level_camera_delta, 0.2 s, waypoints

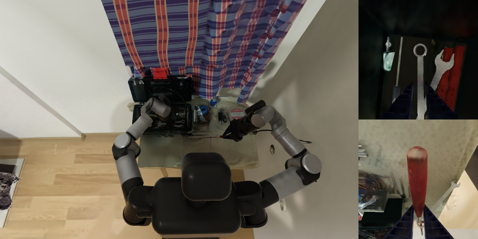R 254 1040 386, -40 92 -1, 2 0 -100, 17. L -41 1159 535, 32 94 13, 18 8 -98, 22. Camera 1185, -1 90 43, 100 1 0

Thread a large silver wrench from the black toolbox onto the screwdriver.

R501500500500500500483 L502508499500501500499
